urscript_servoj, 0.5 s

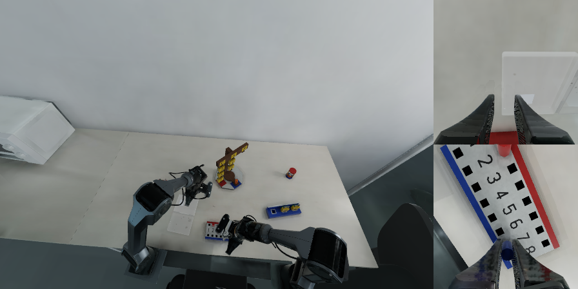R joints 64 96 -38 -1 31 1, 123 -62 38, 7 13 -99, 90 -45 0, 13. L joints -25 116 -67 12 56 57, 296 175 45, -1 26 -96, -99 10 4, 26. Camera -56 18 917, 63 4 -78, 10 -100 2
servoj([1.1086, 1.6753, -0.6612, -0.0128, 0.5329, 0.0212]) # right
rq_move(222) # right
servoj([-0.4405, 2.0294, -1.1645, 0.2150, 0.9849, 0.9962]) # left
rq_move(188) # left

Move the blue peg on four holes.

servoj([1.1141, 1.6501, -0.5773, -0.0328, 0.4021, 0.0409]) # right
rq_move(173) # right
servoj([-0.4246, 2.0680, -1.1116, 0.2438, 0.8699, 0.9623]) # left
